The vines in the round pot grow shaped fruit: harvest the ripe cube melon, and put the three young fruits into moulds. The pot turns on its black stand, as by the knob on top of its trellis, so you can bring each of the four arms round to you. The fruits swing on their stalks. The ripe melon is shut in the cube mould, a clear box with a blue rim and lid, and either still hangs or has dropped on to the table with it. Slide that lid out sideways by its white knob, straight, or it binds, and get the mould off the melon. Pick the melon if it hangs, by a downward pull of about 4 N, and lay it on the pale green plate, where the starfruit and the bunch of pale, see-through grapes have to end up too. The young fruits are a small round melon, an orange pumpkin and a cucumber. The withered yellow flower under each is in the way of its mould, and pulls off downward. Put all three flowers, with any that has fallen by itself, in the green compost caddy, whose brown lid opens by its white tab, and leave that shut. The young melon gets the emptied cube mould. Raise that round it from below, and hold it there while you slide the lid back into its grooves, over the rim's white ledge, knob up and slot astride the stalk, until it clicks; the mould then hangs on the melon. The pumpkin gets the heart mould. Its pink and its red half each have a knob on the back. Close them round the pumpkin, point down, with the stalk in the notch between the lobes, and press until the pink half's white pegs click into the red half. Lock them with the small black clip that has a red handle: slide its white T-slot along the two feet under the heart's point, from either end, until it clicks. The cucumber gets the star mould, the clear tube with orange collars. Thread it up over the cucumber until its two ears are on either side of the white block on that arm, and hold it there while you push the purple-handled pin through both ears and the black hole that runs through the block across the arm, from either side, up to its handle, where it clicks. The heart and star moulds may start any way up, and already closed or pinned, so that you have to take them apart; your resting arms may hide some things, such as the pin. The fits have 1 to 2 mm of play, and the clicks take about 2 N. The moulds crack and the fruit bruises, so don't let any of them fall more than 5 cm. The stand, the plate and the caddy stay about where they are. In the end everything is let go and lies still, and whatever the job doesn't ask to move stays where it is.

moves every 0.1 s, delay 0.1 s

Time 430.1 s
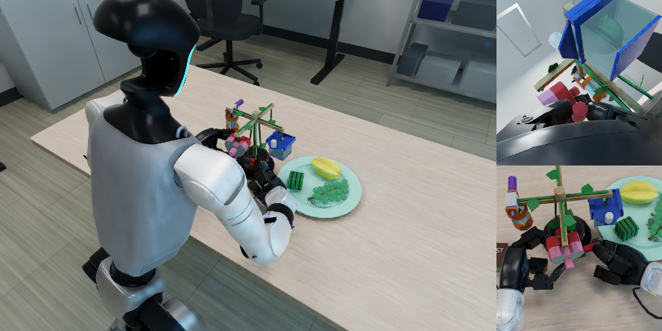C543 R505651413462447575535567565012e506631336 L488644420591493460540498592038e411632394

R500500500 L502499494499503499490
R499500499 L503498493499503499490
L503498494499503499490
R497500500 L502499494
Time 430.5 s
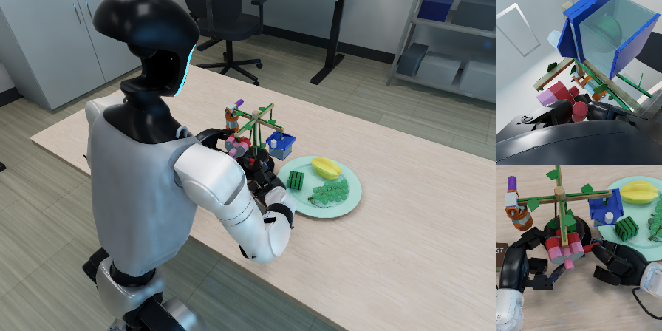C543 R505651413462447576535567565012e506631336 L488644420591493459541499591038e411632395

R497500500 L502499494
R499501498 L502499494
R502501497 L502499494
R502501497 L502499495
R502501496500497501492 L502499496
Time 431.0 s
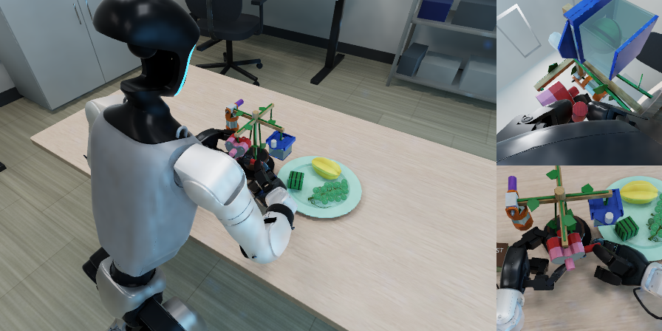C543 R505651413462446575535567565012e506631336 L488644419590492458542499591038e411632395

R500501496500495502492 L501499498
R498503495500494502492
R495503497500495502492
R493503498500496501492
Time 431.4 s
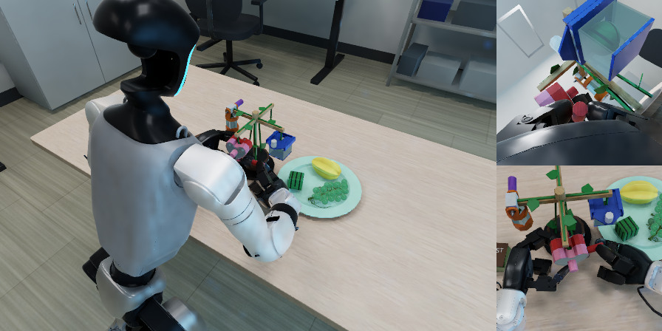C543 R506651412461445574531567567012e507630336 L489644418589491456544499590038e411632394

R491502500500497501492
R489502501500497501492
R488502502
R487502502
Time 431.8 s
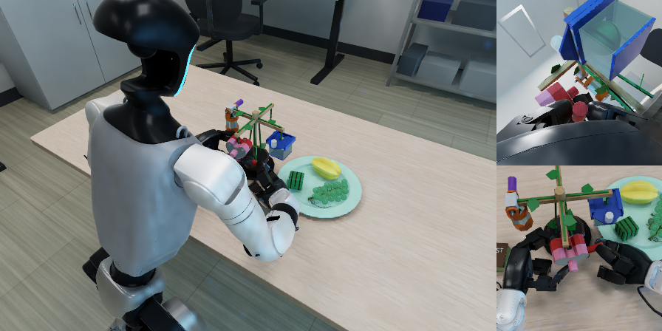C543 R506651412460445573532566568012e507630337 L489644418590491457543499590038e411632394

R486502502499497501492
R484502502499497501492
R483502503499497501492 L500500498
R482501502500496502492 L501499497
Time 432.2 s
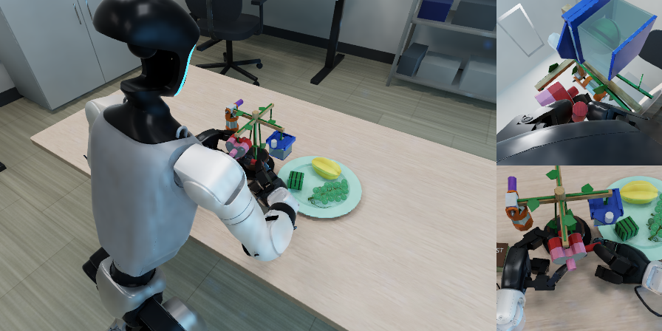C543 R506651413461445574533566567012e507630337 L488644419591492458542499591038e411632394

R481501502500496502492 L501499497
R500500500500500500492 L502499496
R500500500 L502499496
R500500499 L502499496
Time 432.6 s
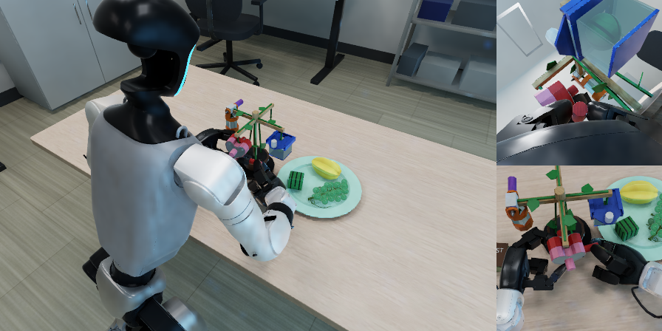C543 R505652414461446574534567566012e506631337 L488644420591493459541499591038e411632395

L502499496
R498500500 L502499497
R495500500 L501499497
R493500501 L501499497
R491500501 L501499497
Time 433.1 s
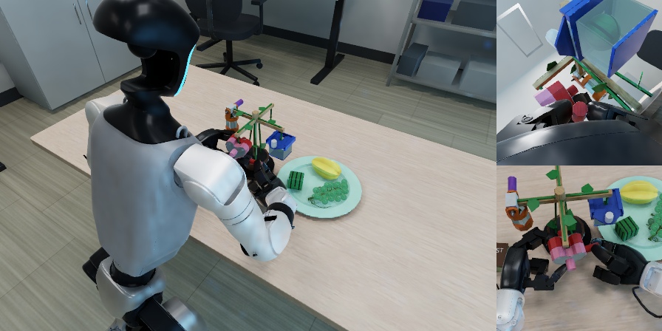C543 R505652413461446574534567566012e506631337 L488644419591493458542499591038e411632395

R489500501500498501492 L502499497
R488500501500497502492 L502499496
R486500501500497502492 L502499496
R485500501500497502492 L502499496
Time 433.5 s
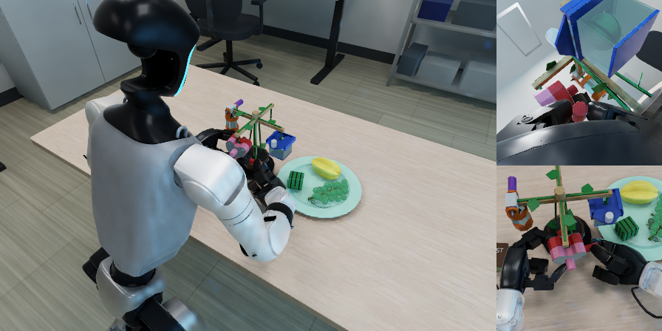C543 R505652414461446575535567566012e506631337 L488644420591493459541499591038e411632395

R483500501500496502492 L502499496
R482499501500496502492 L502499496
R481499501500495503492 L502499495
R479499501500495503492 L502499495
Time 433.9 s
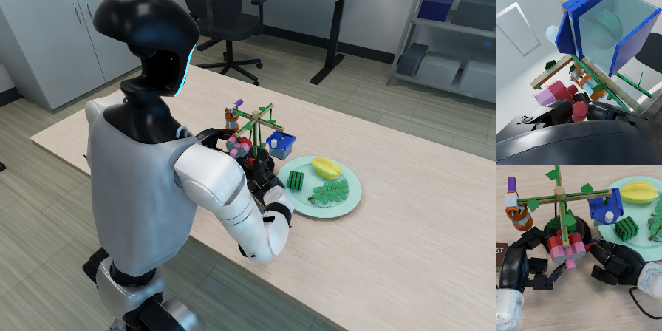C543 R504652414462447576536567565012e505631337 L488644420591493459541499591038e411632395

R478499501501494503492 L502499494
R479499501501494503492 L502499494499503499490
R480499500501494503492 L502499494499503499490
R484499500501495503492 L502500495
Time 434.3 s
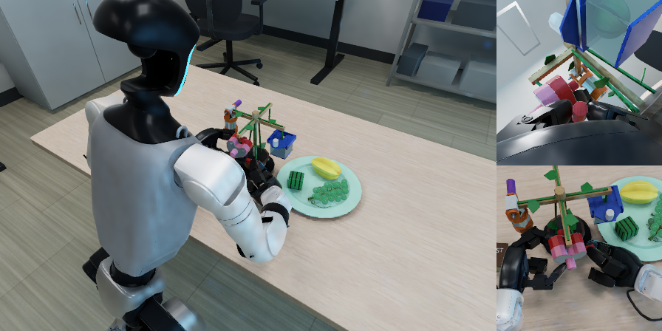C543 R501652414461446575534567566012e504632337 L488644420591493459541498591038e411632395

R491500499500497501492 L502500497
R491500499500497502492 L502500497
R491500499500497502492 L502501497
R491500499500497501492 L502501497
R491500499500497501492 L501500497
R491500499500497501492 L501501496
R491500499500497501492 L502500497
R491500499500497502492 L502500496
R491500499500497502492 L501501496
R494500498500497501492 L501501497
R497500497501497501492 L501501497
R497500497501497502492 L501500497
R496500498500497502492 L501500497
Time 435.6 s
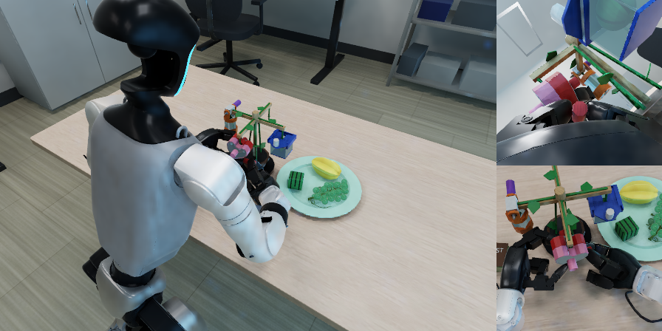C543 R500652414461446574533567566012e504632337 L488644419590492458542499591038e411632395

R495500499 L501500498
R495499499 L501500498
R495499499 L501500498
R495499499 L501500498
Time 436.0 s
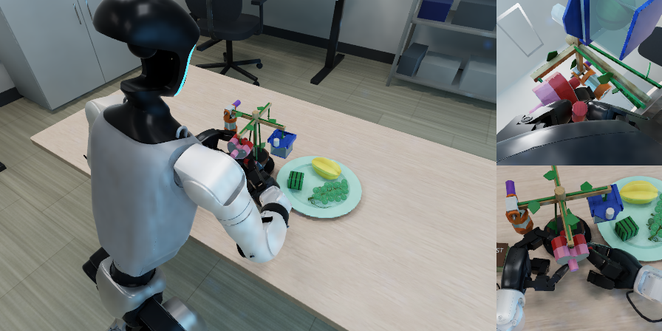C543 R501652414461446574532568566012e504632337 L488644419590492458542499591038e411632394

R495499500 L501500498
R494499500 L501500498
R494500500
R495499500
R495500500
R494500499
R497500498
R499501497
R500502496
R502502496
